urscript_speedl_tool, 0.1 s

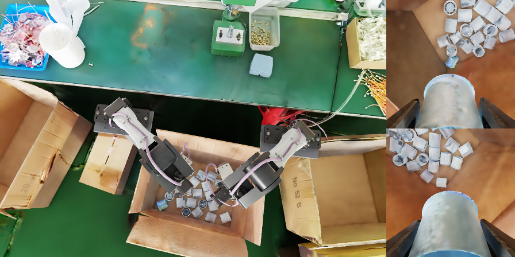R 158 1185 42, 3 100 -1, 90 -2 43, 51. L -83 1210 92, 0 100 -2, 76 -1 -64, 51. Camera 1702, 0 97 25, 100 0 0

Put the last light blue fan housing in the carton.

speedl(in_tool([-0.011, -0.002, 0.136, 0.00, 0.00, 0.00]), a=5) # right
rq_move(185) # right
speedl(in_tool([-0.003, 0.010, 0.098, 0.03, 0.03, 0.01]), a=5) # left
rq_move(185) # left
